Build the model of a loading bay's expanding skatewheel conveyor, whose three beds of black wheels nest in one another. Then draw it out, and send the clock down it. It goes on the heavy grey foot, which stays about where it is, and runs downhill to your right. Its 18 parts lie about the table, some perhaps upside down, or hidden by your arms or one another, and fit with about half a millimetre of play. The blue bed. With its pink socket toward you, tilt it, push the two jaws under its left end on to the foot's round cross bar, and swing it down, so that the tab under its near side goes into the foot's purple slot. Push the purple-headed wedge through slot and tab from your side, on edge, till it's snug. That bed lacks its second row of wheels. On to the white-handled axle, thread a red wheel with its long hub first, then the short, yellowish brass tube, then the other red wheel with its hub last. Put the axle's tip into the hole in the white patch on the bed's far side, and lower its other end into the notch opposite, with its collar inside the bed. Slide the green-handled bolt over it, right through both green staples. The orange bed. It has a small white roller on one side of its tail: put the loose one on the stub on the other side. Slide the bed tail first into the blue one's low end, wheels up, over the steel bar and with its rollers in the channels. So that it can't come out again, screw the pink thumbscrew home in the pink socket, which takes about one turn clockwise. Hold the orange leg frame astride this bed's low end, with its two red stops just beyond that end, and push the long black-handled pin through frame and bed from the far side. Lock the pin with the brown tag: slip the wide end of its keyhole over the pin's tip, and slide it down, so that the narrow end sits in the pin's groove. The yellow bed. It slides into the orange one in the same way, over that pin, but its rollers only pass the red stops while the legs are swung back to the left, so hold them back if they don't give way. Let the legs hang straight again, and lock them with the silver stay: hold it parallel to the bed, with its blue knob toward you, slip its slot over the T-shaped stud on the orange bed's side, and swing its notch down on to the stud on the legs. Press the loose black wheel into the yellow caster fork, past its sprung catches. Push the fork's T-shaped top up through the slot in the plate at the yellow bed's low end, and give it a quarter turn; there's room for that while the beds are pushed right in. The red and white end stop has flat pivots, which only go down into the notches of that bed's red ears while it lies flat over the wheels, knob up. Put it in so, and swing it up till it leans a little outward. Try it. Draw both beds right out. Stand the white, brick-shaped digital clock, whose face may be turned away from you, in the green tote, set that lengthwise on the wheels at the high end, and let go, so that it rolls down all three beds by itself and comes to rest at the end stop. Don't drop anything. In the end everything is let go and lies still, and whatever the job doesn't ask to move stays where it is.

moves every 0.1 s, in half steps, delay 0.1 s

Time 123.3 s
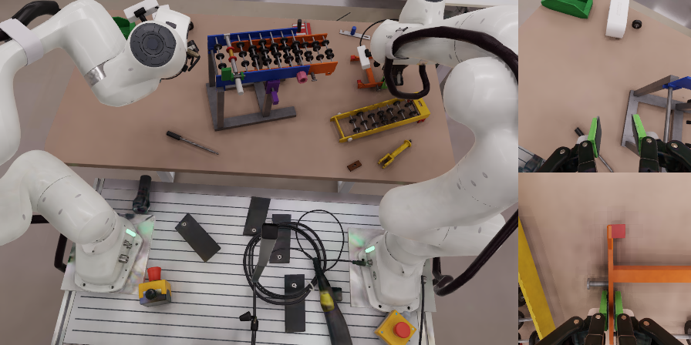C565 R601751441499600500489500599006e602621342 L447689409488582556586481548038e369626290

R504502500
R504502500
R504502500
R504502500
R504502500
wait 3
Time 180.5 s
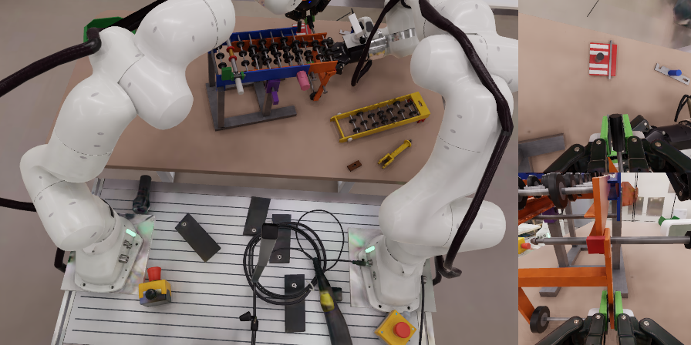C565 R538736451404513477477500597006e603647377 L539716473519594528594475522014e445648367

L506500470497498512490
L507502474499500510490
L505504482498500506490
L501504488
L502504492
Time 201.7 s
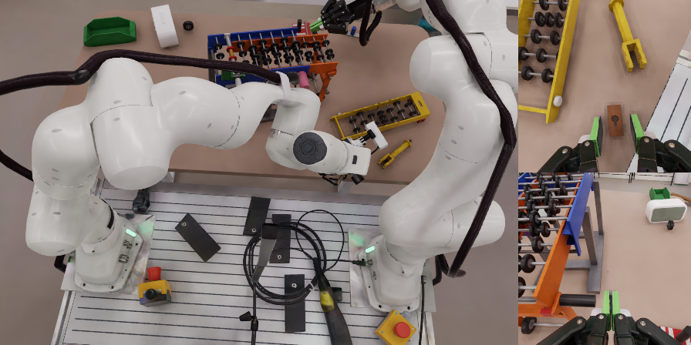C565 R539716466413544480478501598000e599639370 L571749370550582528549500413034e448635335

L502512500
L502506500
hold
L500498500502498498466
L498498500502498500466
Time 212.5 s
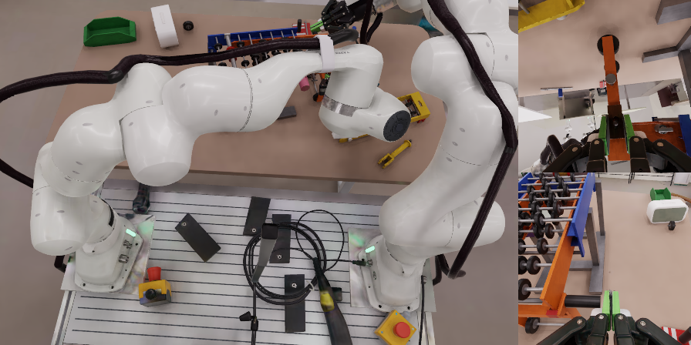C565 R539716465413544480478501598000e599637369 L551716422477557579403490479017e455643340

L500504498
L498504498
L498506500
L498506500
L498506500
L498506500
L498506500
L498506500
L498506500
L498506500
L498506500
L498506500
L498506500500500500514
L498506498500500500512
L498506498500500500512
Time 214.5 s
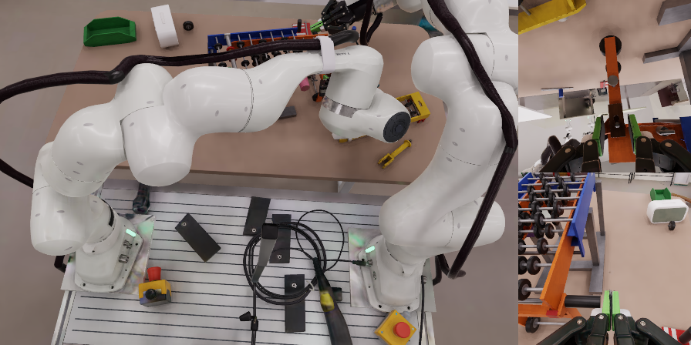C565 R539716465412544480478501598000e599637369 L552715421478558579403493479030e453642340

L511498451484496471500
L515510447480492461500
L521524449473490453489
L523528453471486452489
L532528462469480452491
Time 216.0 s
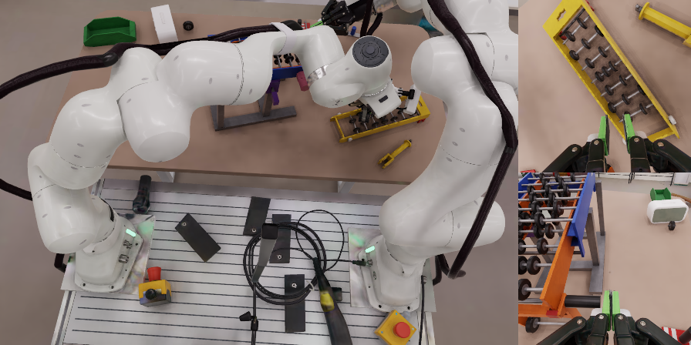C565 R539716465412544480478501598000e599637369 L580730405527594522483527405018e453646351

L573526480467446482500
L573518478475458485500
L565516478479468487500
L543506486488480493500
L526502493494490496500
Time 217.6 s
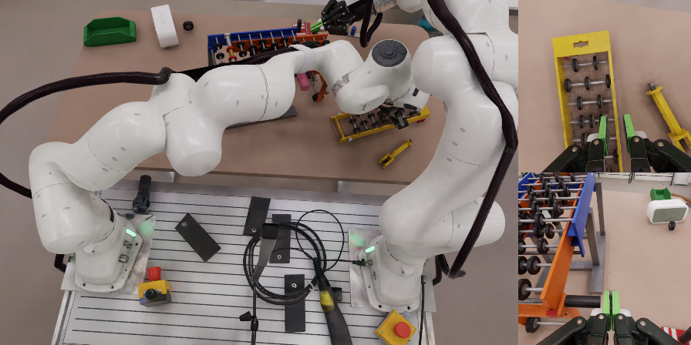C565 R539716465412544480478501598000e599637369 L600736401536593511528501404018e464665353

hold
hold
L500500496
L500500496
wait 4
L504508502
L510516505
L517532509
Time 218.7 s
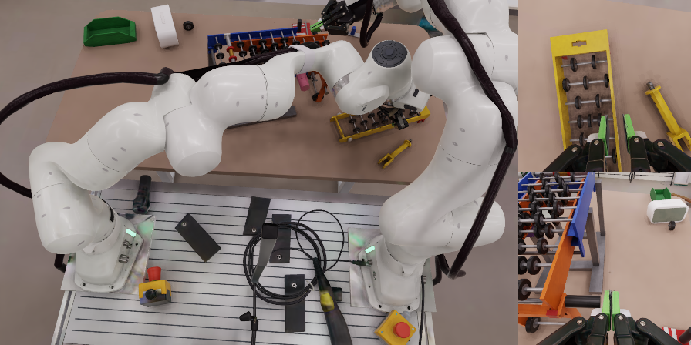C565 R539716465412544480478501598000e599637369 L600737400535593511528501404018e464666353

L519540511
L512536507
L506528506
L502516502
L502512502
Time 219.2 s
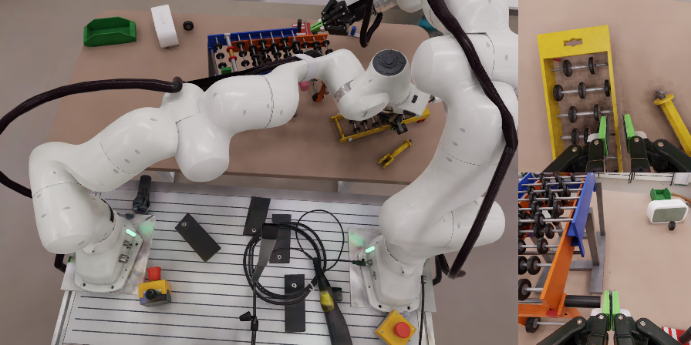C565 R539716465412544480478501598000e599637369 L602745402535593511528501404018e467674354

L502508502
L502504502
L502502502500502500482
L502500502500502500482
L500500502500500500485
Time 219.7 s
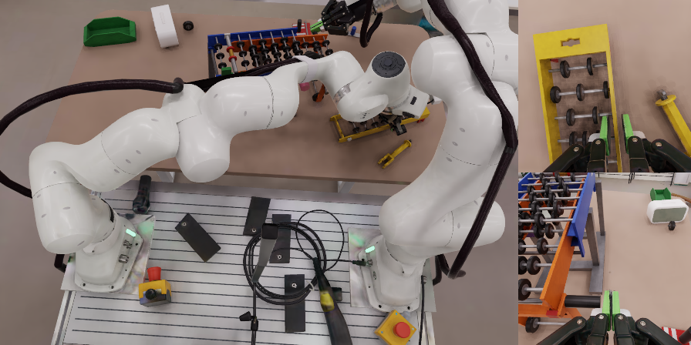C565 R539716465412544480478501598000e599637369 L602747402535593511528501404005e467675354

L500500502500500500495
L502500502500500500495
L502500502500500500495
hold
hold
hold
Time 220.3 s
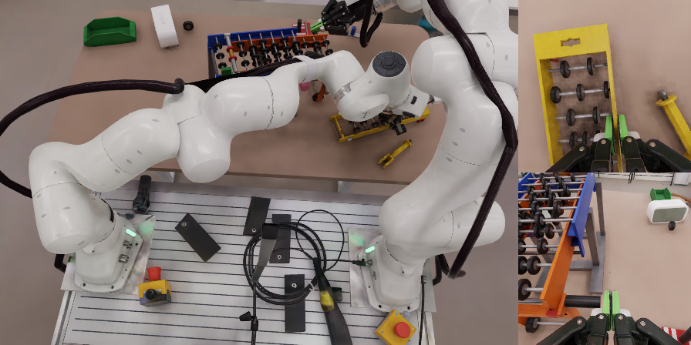C565 R539716465412544480478501598000e599637369 L602747402535593511528501404005e467676354

hold
hold
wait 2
R506498504 L500492500
R510494507 L500482500
R528474504500502502500 L496468492498496498495
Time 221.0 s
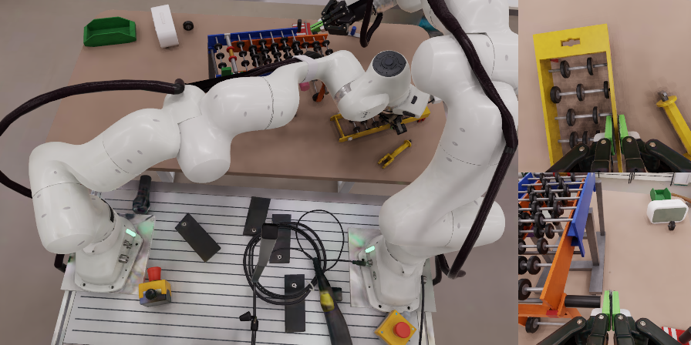C565 R540715465412544480478500598000e600636367 L603745402535593511528501404005e467673353

R544458497500504506500 L489458487496492498495
R561438475501508510500 L476458467490482495495
R563428452499508514500 L469460456486474493495
R564422432499510516519 L455462440479460487495
R562422424499510516519 L444458435473450486495
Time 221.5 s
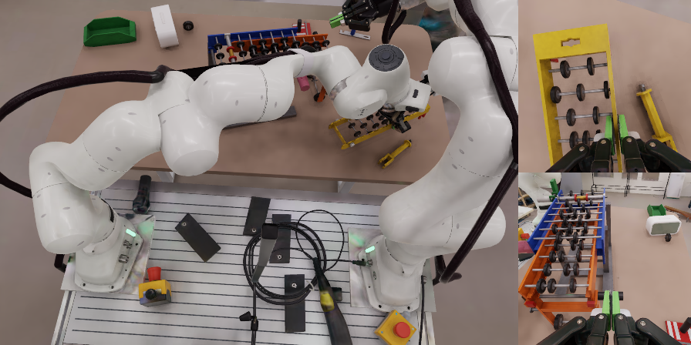C565 R555699455408535484483500598003e604629356 L598734393539592508548487413005e460657350

R559426418499512516516 L435452442469444482495
R557424417499510514508 L435446450467440478495
R557424419499510514500 L440440473465440476495
R558422421499510514500 L441438487460442474495
R554428427499510516500 L449430511456446474495
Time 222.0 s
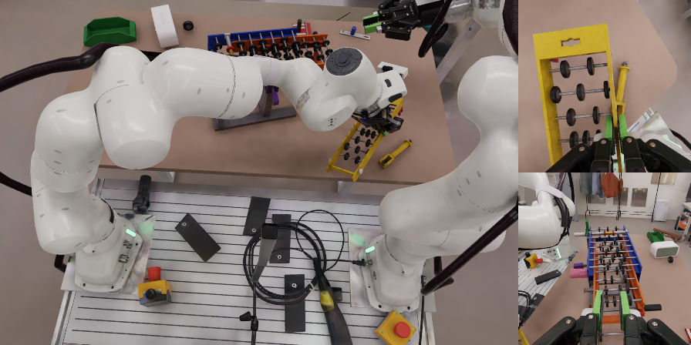C565 R570678432403521491491500600020e606619334 L583719383554584504578452460005e443634344

R550432431499508514500 L453428521454448473495
R541448450499508510500 L462424534452452473495
R534458462498506508500 L464422542452454473495
R521474481498504506500 L467418550448456473495
R514484493 L469416554446458473495
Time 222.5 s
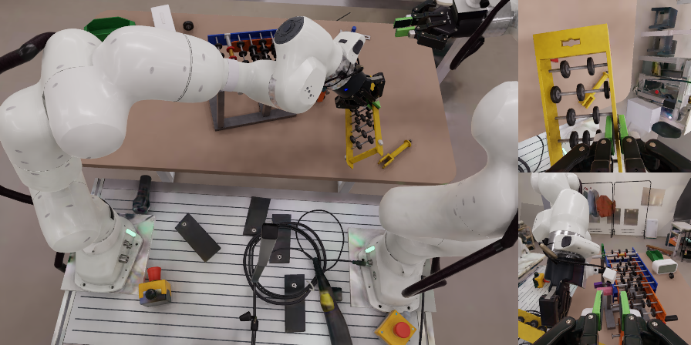C565 R580664417401511496496500600020e606616320 L574698393573568498567429524005e429624343

R506494504 L471422554444464473495
R502498504 L475422558444466473495
R502500506 L479428559442466473495
R502500506 L481432561440468473495
R504500508 L486442569440470473495
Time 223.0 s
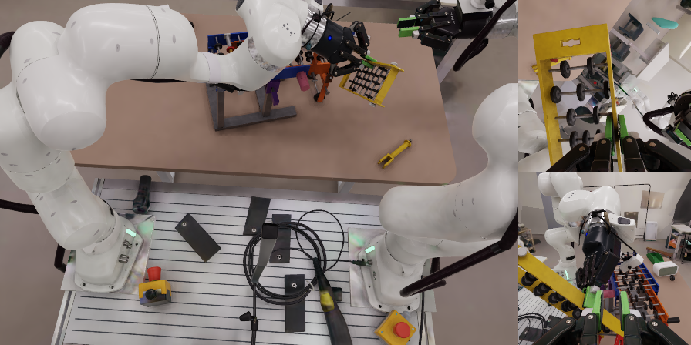C565 R580664417401510496496500600020e606616318 L568679407587549495537442572005e422622345

R504500508 L488446579440470473495
R502500506 L497458584442472475495
R502500506 L505468586445474477495
R502500506 L509478580455478481495
R502500506 L508484570465482484495
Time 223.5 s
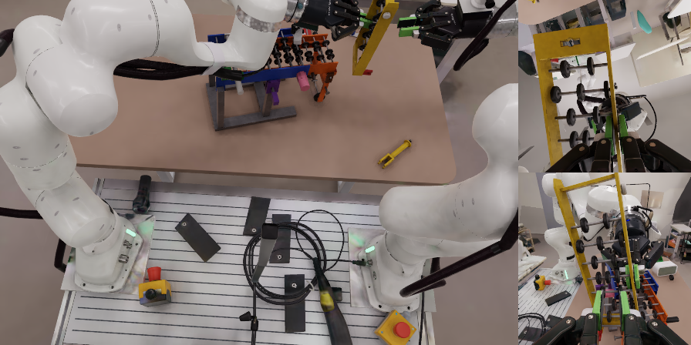C565 R580664417401511496496500600020e606616318 L567668428597526499505484599005e423624351

R502500506 L507490544477488489495
R502500504 L502494528488492493495
L499496512494496496495
L498498504
hold
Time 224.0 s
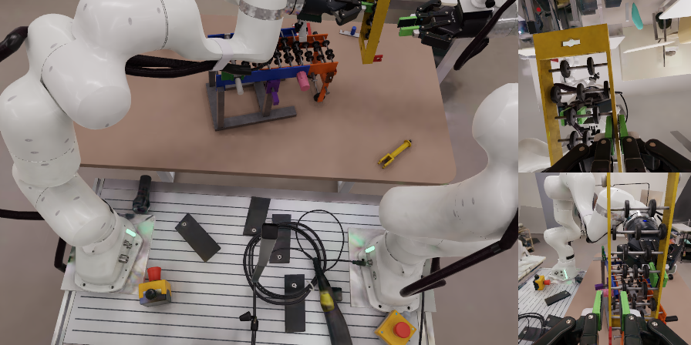C565 R580664418401511496496500600020e605616318 L568666436598519503497499600005e426627355

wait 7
R492500498
R484502499
R466504496
R456506495
R456506493
R460504494
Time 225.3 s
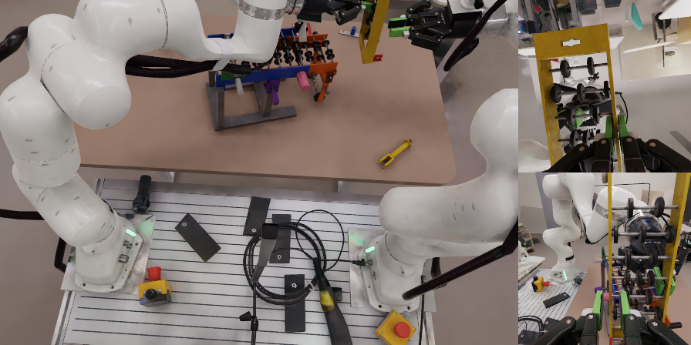C565 R574665417401511496496500600020e604616317 L568666437598519503497500600005e426627355

R466504496
R470504498
R480502499
R484502499
R488500501
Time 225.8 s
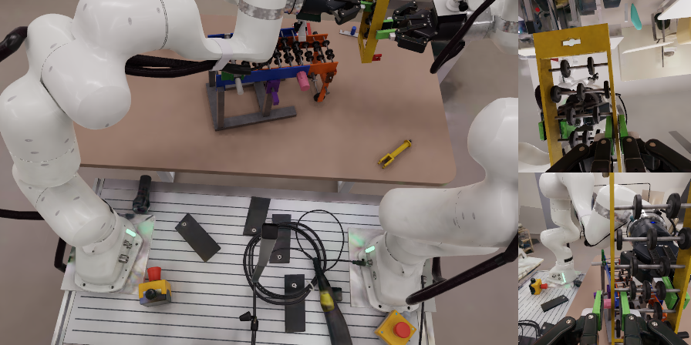C565 R567666417401511496496500600019e603616314 L568666437598519504496500600005e426627355

R492500500
R498498502500500500481
R498498502500500500481
R498498502500500500483
R498500502500500500493 L498502504
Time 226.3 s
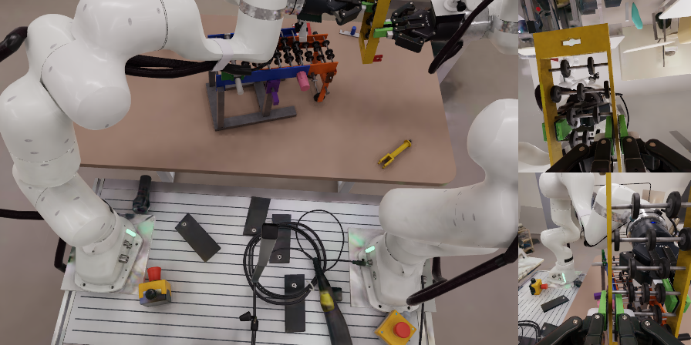C565 R566665416401511496496500600005e603616314 L568666436598519503497500600005e426627355

R498500502500500500495
R498500502500500500495
R498500500500500500495
hold
L500500500500500500515
L500500500500500500515
L500500500500500500514
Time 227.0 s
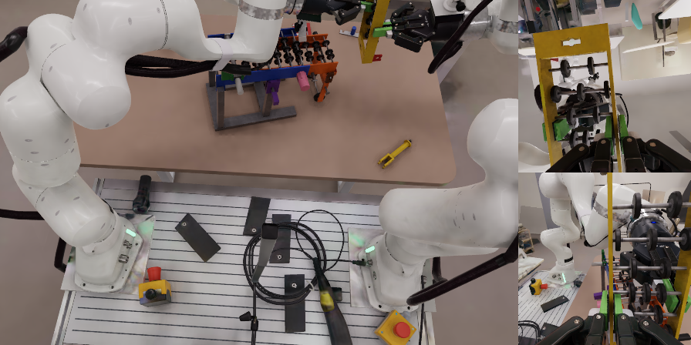C565 R566666417401511496496500600005e603616314 L568666436598519503497500600015e426627355

L498500502500500500505
L492498498
L486496499
R502500500 L466494500502502502500
L452494501
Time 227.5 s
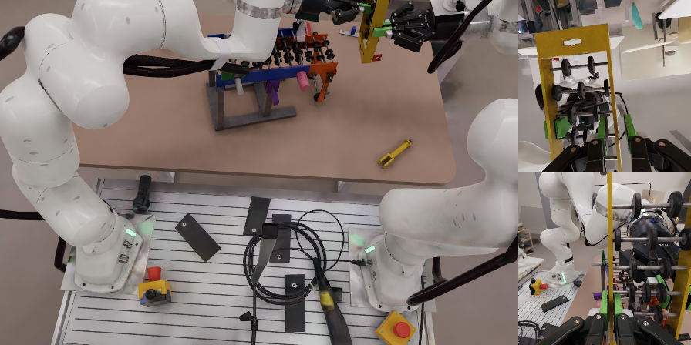C565 R566666417401511496496500600005e603616314 L565665437598519503497499600020e424625354

R514498499 L434504510512508507500
R524498501 L427512516525514513500
R540508506502498492495 L420524531537524518504
R547518509501496484495 L416530537545530521500
R547538517504496470495 L414540543549534523526
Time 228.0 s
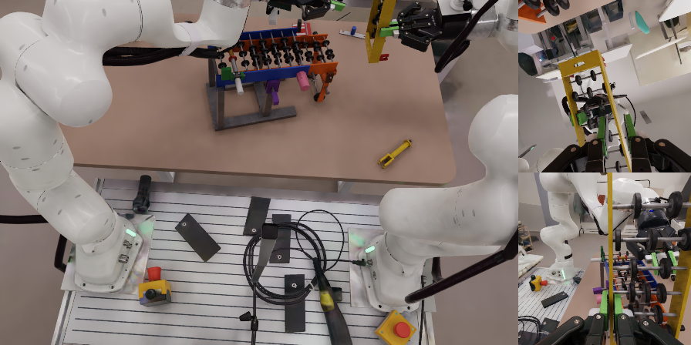C565 R571667418401514496496500600005e604616315 L549668441595529495512476596022e418623353

R543554522506494460495 L416542545551536523522
R540568526505494452495 L418550545549538521521
R540570530505492450495 L419552547547540519512
R542574532507494450495 L417554547547542519500
R542572530507492450495 L415554549547544519500
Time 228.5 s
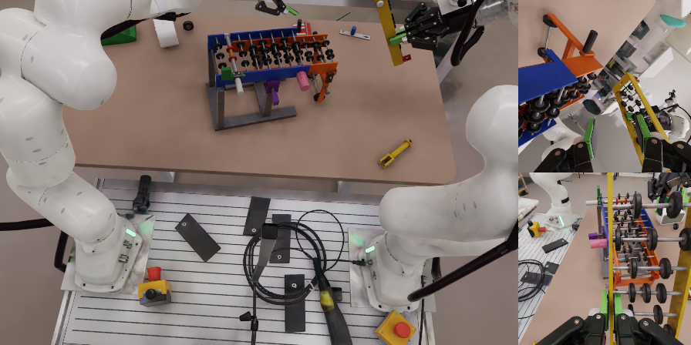C565 R584684426417556494490497599005e603616320 L524683454581555482554440559046e415626361

R544572530507494450495 L415554547547544517500
R546572531505494448495 L415556549545546517500
R544570532505494448495 L413558549543548518500
R544570530505494448495 L411558549541548518500
R540566528507494450495 L409558551539550516500
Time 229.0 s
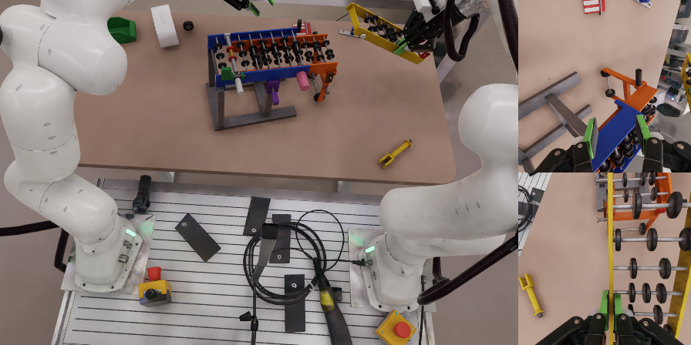C565 R594701433449586494484497599005e602616323 L503697465563574478577436507046e416631369

R538564526507494450495 L409558549539552518500
R523552521505496456495 L409558551535552518500
R515542515504496462495 L407558551535552518500
R504526506503496474495 L403558554533554520500
R496518502501498482495 L403558554531554520500
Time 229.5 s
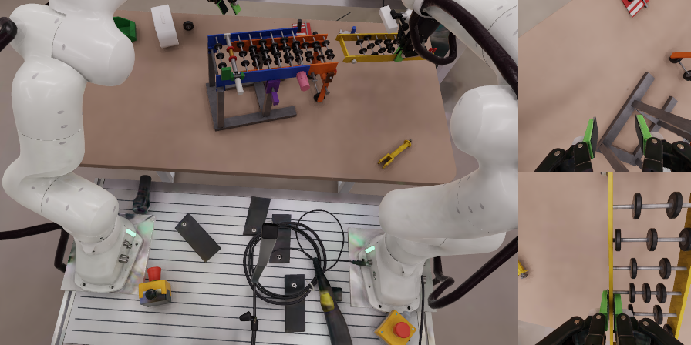C565 R599715439485599498479499598005e599617325 L478713478539590481574457448046e415637377

R492508498500500492495 L407558555529554522500
R494502498 L403560558527554522500
L407556555525554523500
L409554553523552523500
L424544542519540519500
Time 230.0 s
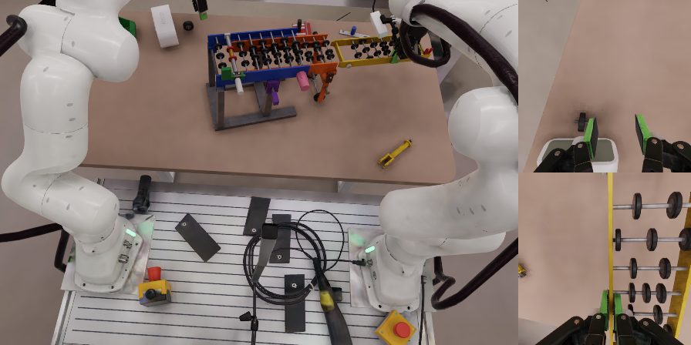C565 R597717439491600498478500598005e599617325 L450730494509599493536490407046e415642383

L440536533515532517500
L461520522509522512500
L479512513504512506500
L492504506
L496500504
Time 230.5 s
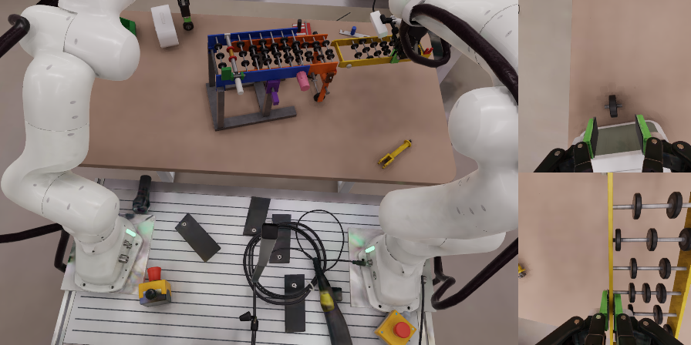C565 R597717439491600498478500598005e599617325 L440736498500600499519499402046e414643384

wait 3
R498500498
R494498498
R488498497
R486498495
R486500495
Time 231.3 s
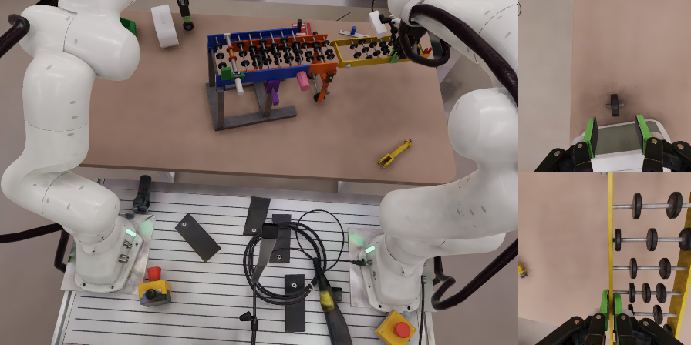C565 R596716438491600498478500598005e598617325 L440736499500600500519500402046e414643384

R486500497
R484500497
R484500497
R486498497
R486500497
